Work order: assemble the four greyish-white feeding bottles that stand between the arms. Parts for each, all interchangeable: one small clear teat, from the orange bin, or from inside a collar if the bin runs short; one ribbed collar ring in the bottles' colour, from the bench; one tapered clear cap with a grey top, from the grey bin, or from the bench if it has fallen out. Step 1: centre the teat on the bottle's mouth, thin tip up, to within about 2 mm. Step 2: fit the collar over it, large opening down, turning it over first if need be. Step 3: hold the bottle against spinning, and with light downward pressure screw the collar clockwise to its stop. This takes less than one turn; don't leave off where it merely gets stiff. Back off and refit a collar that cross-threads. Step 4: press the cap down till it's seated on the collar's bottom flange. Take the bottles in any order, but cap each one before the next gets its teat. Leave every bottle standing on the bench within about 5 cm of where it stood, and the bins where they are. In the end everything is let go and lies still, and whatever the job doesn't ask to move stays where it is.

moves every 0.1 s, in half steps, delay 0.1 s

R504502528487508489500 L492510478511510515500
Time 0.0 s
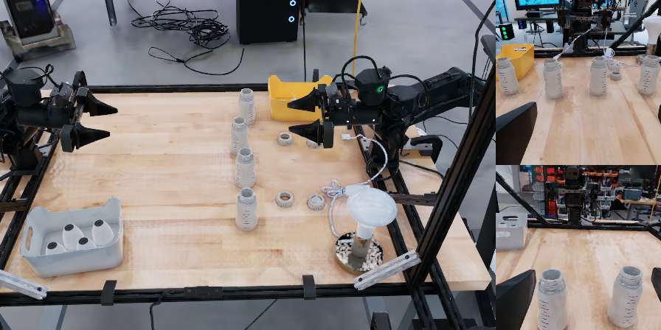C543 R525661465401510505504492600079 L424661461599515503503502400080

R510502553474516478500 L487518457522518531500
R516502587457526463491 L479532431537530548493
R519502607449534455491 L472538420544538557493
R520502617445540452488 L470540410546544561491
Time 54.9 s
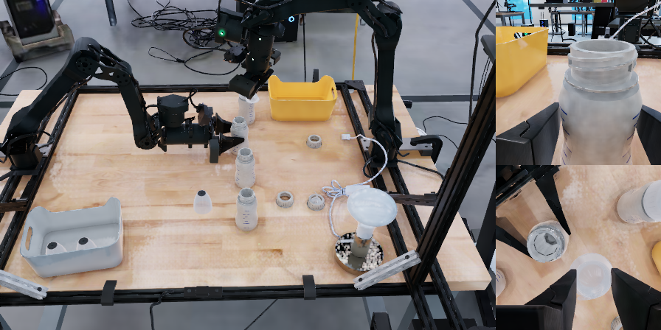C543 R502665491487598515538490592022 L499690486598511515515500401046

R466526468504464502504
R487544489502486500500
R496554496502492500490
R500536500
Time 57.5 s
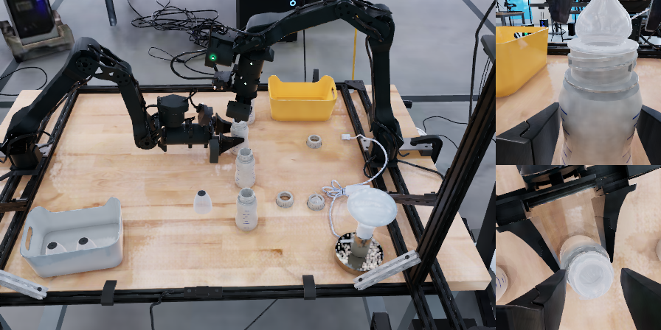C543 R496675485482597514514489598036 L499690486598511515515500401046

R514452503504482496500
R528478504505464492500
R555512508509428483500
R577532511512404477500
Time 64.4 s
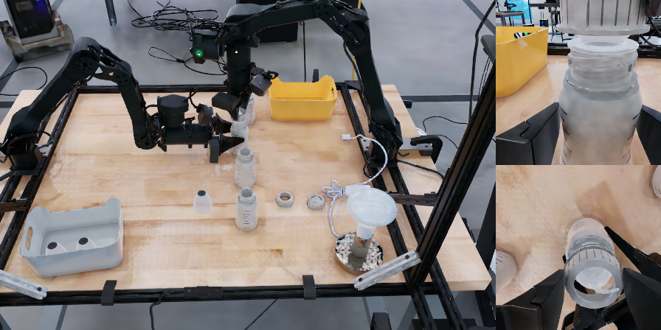C543 R496675486501600499456499410038 L499690486598511515515500401046

R502508500
R500508500
R500508500
R500508500
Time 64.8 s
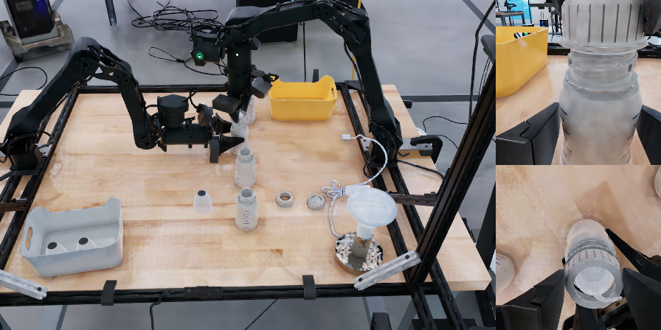C543 R496676486501600499456499410038 L499690486598511515515500401046

R500510500
R500510500
R500508500
R500510500
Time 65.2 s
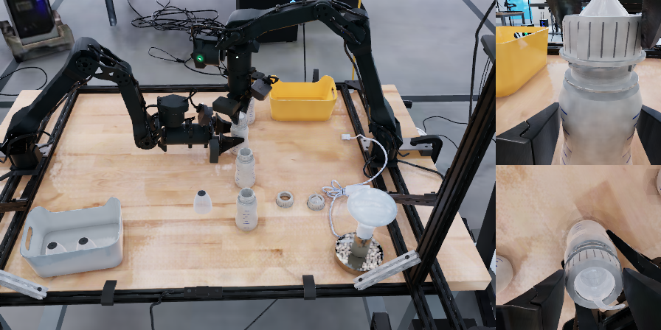C543 R496678486501600499456499410038 L499690486598511515515500401046

R500508500
R502506500
hold
hold
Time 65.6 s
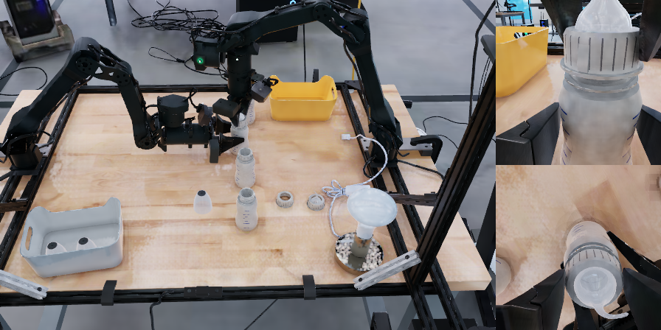C543 R496679486501600499456499410038 L499690486598511515515500401046

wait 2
R500500498500528500490
R500504500500556500490
R500506500498588500490
R500508500498602500490
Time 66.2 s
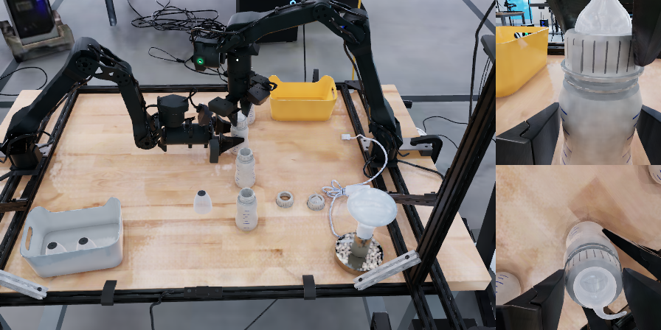C543 R496679486501600499429500430038 L499690486598511515515500401046

R500506498498608500490
R500504500498608498490
R500504500498608498490
R500504500498610498490
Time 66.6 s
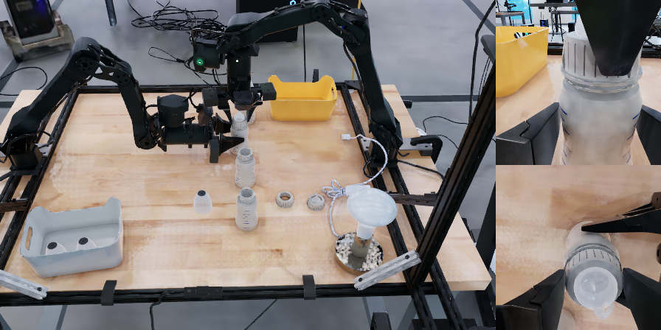C543 R497680486501600499400501498038 L499690486598511515515500401046

R502504500500610500490
R502502500500610500490
R500502500500592500490
R500500500498576500490
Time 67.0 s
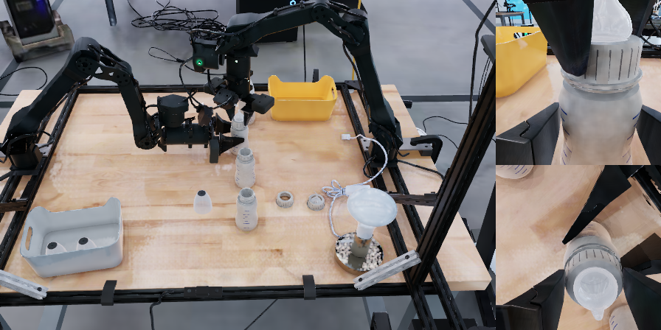C543 R497680485500600500419500559038 L499690486598511515515500401046

R500500500500500500490
R500500500500500500490
hold
R500500500500514500490
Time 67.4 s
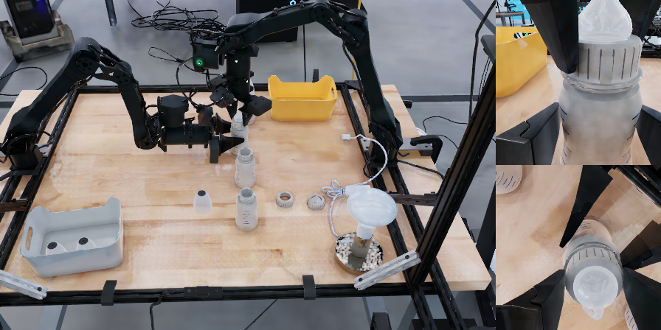C543 R497680486501600500429501571038 L499690486598511515515500401046

hold
hold
R500500498500500500514
R500502498500500500513
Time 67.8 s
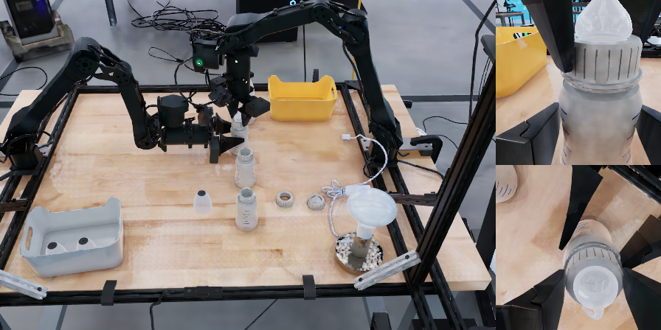C543 R497680486501600500433501574038 L499690486598511515515500401046

R500500500500500500511
hold
hold
hold
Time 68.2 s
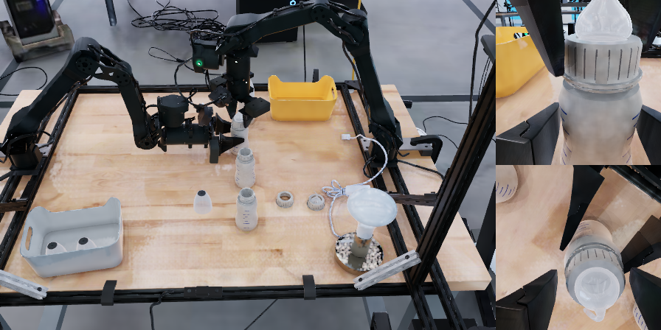C543 R497680485501600500432501574049 L499690486598511515515500401046

hold
R500468502
R500436500
R491422479500490502500
R483426459500480502500
R468448418500460504500
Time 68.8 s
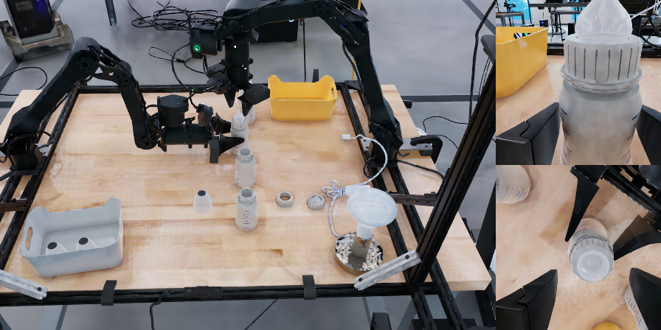C543 R495668483500600500430500571049 L499690486598511515515500401046

R458466391500448506500
R451488373500438506500
R451496371500436506500
R454528381500434506500
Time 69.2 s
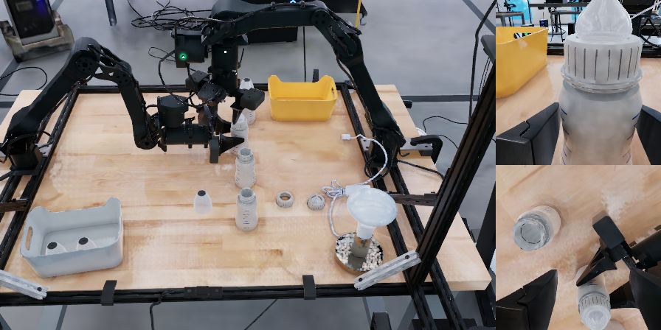C543 R487663462497600500409497541049 L499690486598511515515500401046

R456556389502434506500
R464586408502436506500
R469600422503438508500
R478586443502452506500
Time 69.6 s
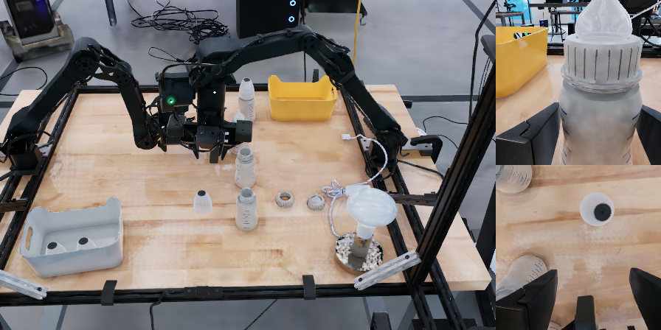C543 R480675441493600498400493496049 L499690486598511515515500401046

R485564461502466504500
R491528481500484502500
R498510494
hold
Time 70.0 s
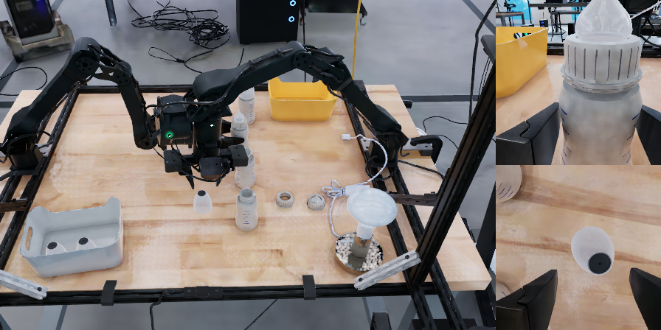C543 R477687434492600497403491476049 L499690486598511515515500401046

hold
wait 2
R490520495503500492500
R479538491507500481500
R485550493505500484500
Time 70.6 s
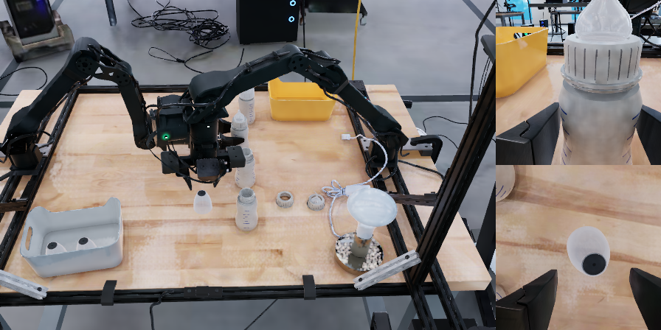C543 R475689433495600498403494476049 L499690486598511515515500401046

R496554498503500492500
R498544500
R500530500
R500514500
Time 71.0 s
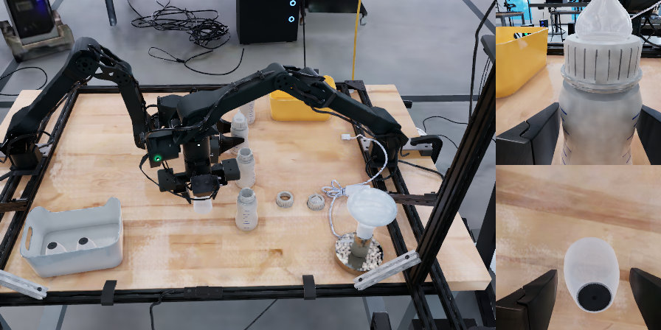C543 R475698433501600500403501476049 L499690486598511515515500401046

R500506502
hold
hold
hold
R500500500500500500460
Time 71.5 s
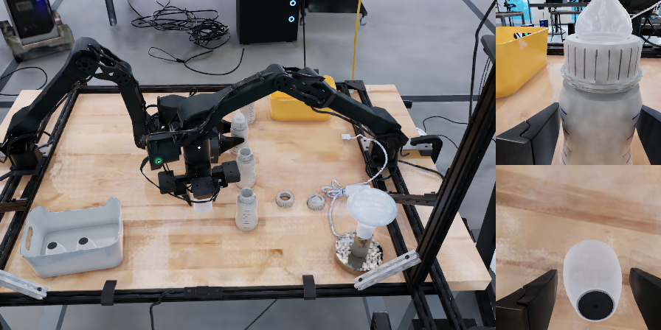C543 R475699433501600500403501476049 L499690486598511515515500401046

R500500500500500500460
R500500500500500500460
R500500500500500500460
R500500500500500500460
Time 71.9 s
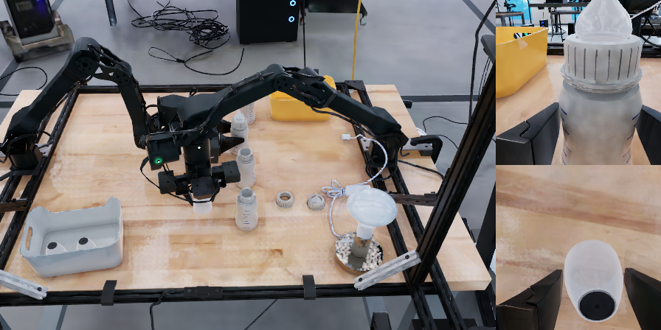C543 R475699433501600500403501476041 L499690486598511515515500401046

R500478500
R500456500
R500466500
R500488500
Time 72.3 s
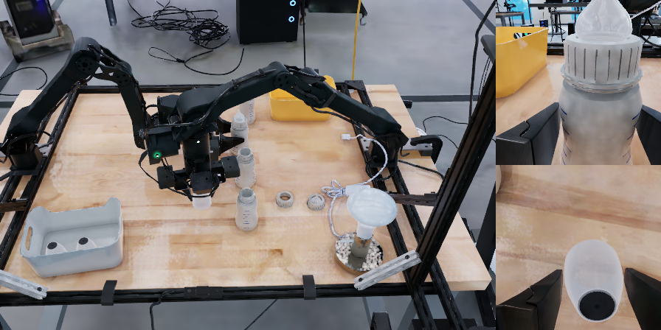C543 R475694433501600500403501476041 L499690486598511515515500401046

R500500498
R500500498
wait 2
R498470500496510506490
R498438500495522510490
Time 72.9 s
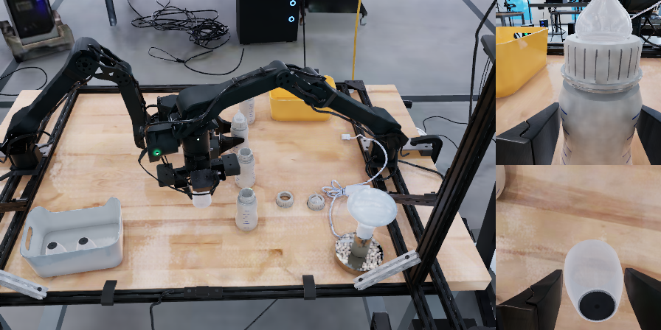C543 R475693433501600500403500477041 L499690486598511515515500401046

R498398500491534519490
R498376498488542525490
R506372504486546525490
R515382509483546521490
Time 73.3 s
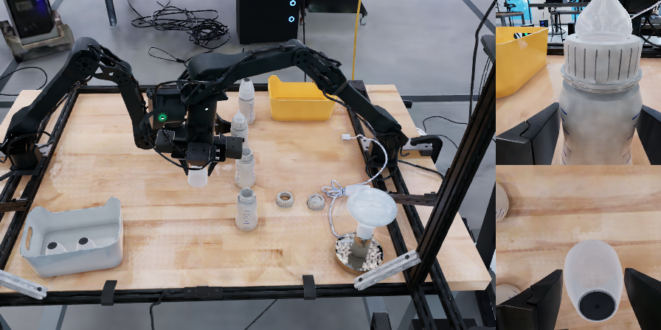C543 R474673433486599495401486501041 L499690486598511515515500401046

R550420527492550499490
R581452543496552478490
R606482557500548470490
R615496562502542474490
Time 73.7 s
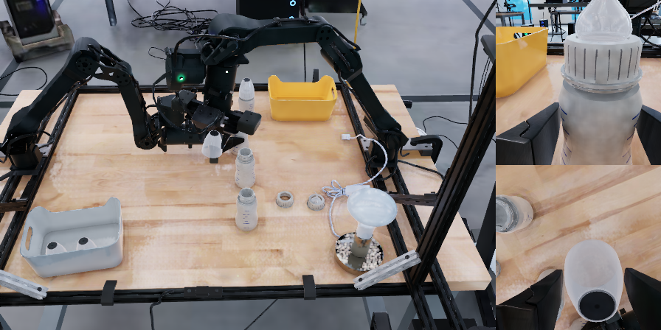C543 R485658439488599497407490536041 L499690486598511515515500401046

R598502577503544482490
R576500589501548486490
R530498610500550494490
R494500623498548498490
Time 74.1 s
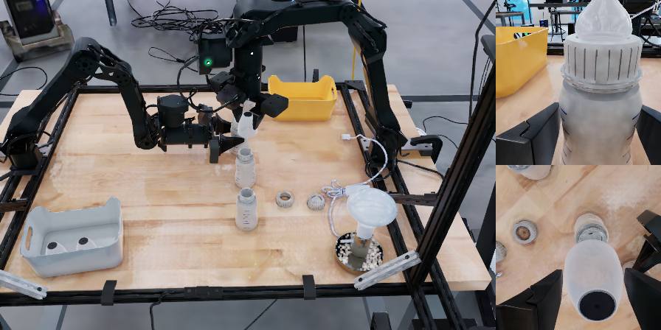C543 R503657458500600500425500567041 L499690486598511515515500401046

R473502628500548502490
R468502622500548504490
R474510590500536502490
R484518563498526498490
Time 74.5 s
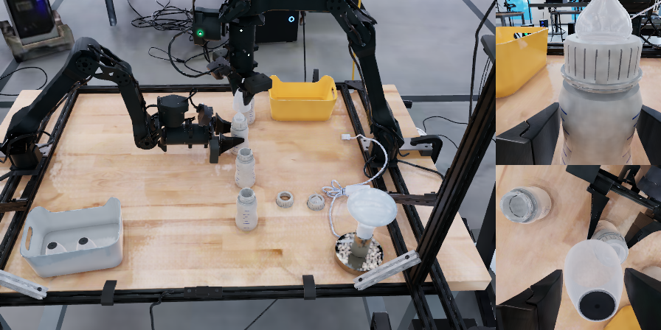C543 R497657480498600500447499585041 L499690486598511515515500401046

R494538526498516494490
R499552508500510494490
R500558498
R500554500
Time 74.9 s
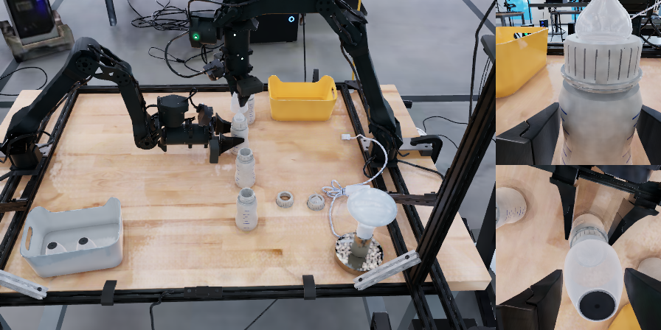C543 R496665485501600500456501590041 L499690486598511515515500401046

R498530500
R500508500
hold
hold
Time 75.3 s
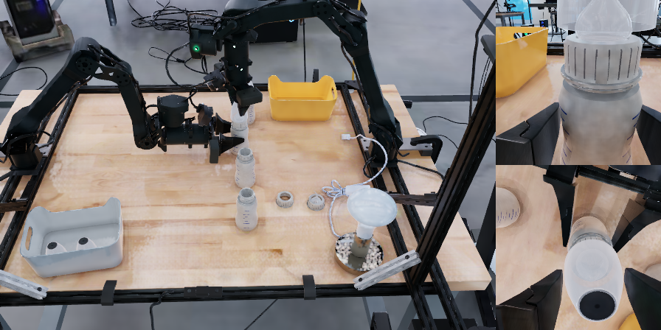C543 R496671485502600500456501590041 L499690486598511515515500401046

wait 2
R500504500
R498506502
R500512502
R500514500
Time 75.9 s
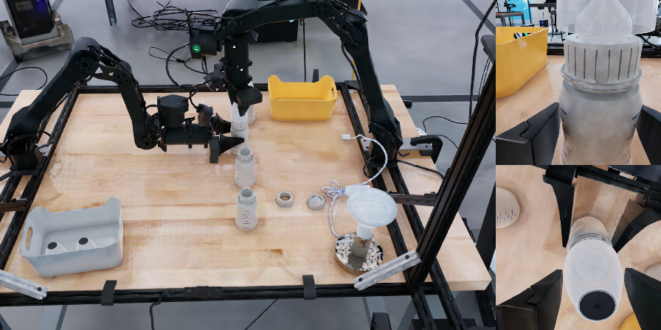C543 R496671485501600500456501590041 L499690486598511515515500401046

R500514500
R500512500
R500512500
R500514500
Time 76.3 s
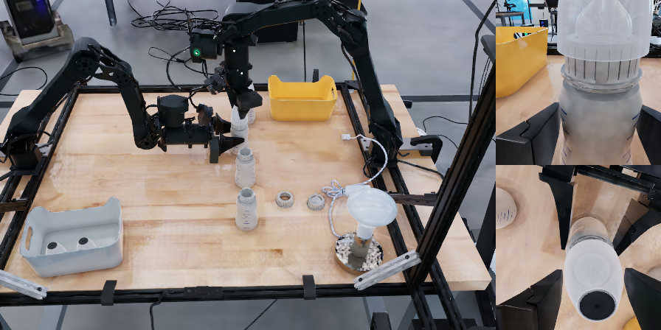C543 R496674485502600500456501590041 L499690486598511515515500401046

R500512500
R502512500
R502510500
R502510500
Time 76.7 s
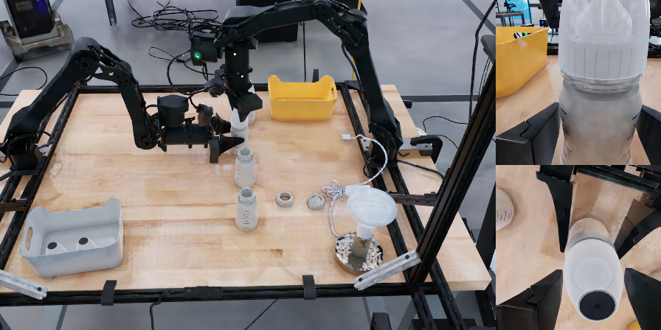C543 R496676485501600500456501590041 L499690486598511515515500401046

R502510500
R504510500
R504510500
R504512500
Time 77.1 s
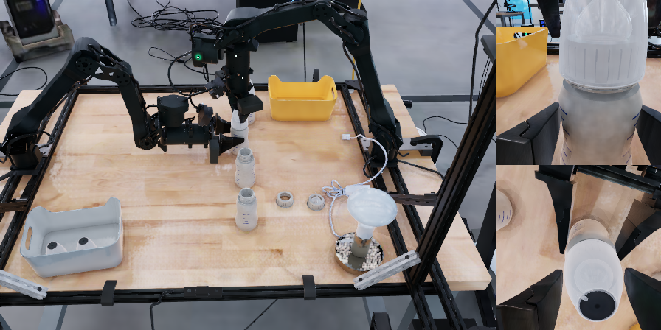C543 R496676485500600500456500590041 L499690486598511515515500401046

R504514498
R506516500
R500500500500500500490
hold
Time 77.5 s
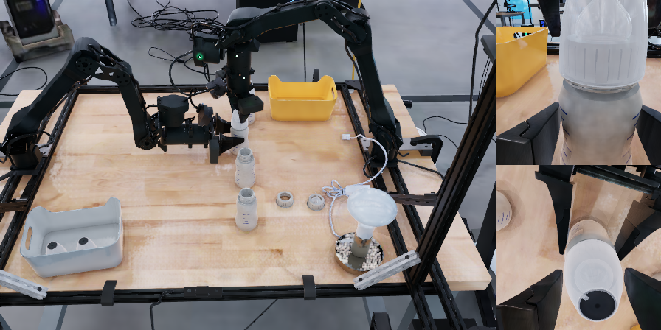C543 R496676485499600500457499590041 L499690486598511515515500401046

R500504500
R500504500
R502504500
R500504500500500500514
R500504500500500500512
